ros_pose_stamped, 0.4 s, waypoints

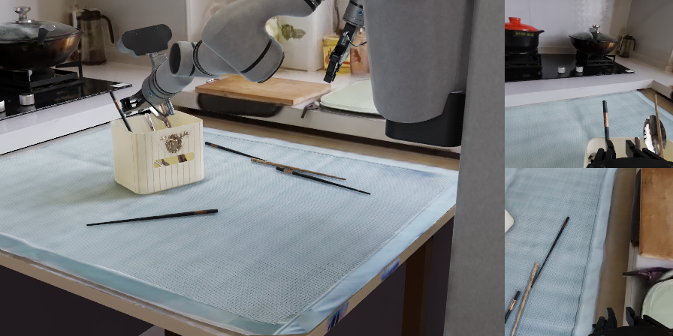R 339 -326 172, 37 8 -93, 21 -98 -1, 19. L 553 125 161, 80 -40 -44, -41 -91 9, 20. Camera -435 1183 511, 52 -79 -32, -84 -55 -1
right_pose: {position: {x: 0.3389, y: -0.3264, z: 0.1720}, orientation: {x: -0.976, y: -0.101, z: -0.190, w: 0.023}}
right_gripper: {position: 0.0192}
left_pose: {position: {x: 0.5534, y: 0.1254, z: 0.1610}, orientation: {x: 0.835, y: -0.153, z: 0.507, w: 0.148}}
left_gripper: {position: 0.0203}

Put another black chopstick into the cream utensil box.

right_pose: {position: {x: 0.3390, y: -0.3261, z: 0.1721}, orientation: {x: -0.976, y: -0.101, z: -0.191, w: 0.024}}
right_gripper: {position: 0.0196}
left_pose: {position: {x: 0.5169, y: 0.1621, z: 0.1727}, orientation: {x: 0.890, y: -0.067, z: 0.424, w: 0.151}}
